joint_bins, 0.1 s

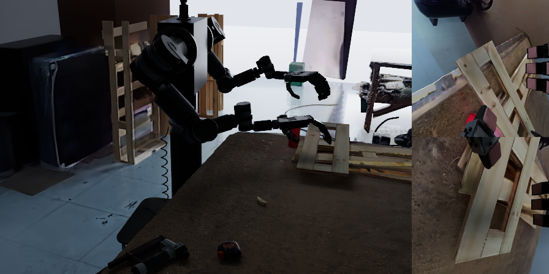R joints 130 -101 -136 -58 -74 33 84, 663 -49 131, 45 80 -38, 83 -54 -16, 101, tips -32 88 164, 25 195 215, 22 221 191, 23 240 160. L joints 59 64 88 82 83 45 68, 655 394 239, 1 -92 -40, -99 -8 15, 101, tips -29 -94 161, 21 -202 203, 16 -227 177, 15 -244 145. Torso joints 27. Base. Camera 636 -2196 919, -20 92 -34, 98 21 0

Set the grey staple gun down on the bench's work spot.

128 128 128 128 128 128 128 220 128 128 128 128 128 128 128 128 128 128 128 128 128 128 128 128 128 128 128 211 128 128 128 128 128 128 128 128 128 128 128 128 128 128 125 126
